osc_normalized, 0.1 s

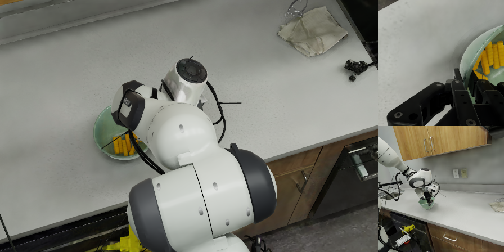R 421 185 263, 2 29 -96, 8 95 29, 14. Camera -255 37 1564, 48 4 -87, 8 -100 0

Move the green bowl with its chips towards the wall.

[-0.001, 0.000, 0.004, -0.003, 0.006, 0.000, 0.99]
